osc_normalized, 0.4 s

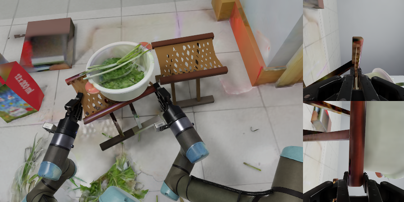R 671 18 408, 98 19 2, -2 0 100, 30. L 732 320 404, 88 -48 2, -3 -1 100, 8. Camera 204 146 1213, 46 -10 -88, -29 -96 -4

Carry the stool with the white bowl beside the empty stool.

[-0.125, -0.042, -0.001, 0.006, 0.000, 0.020, 0.99, -0.142, -0.039, 0.003, -0.005, -0.001, 0.022, 1.00]
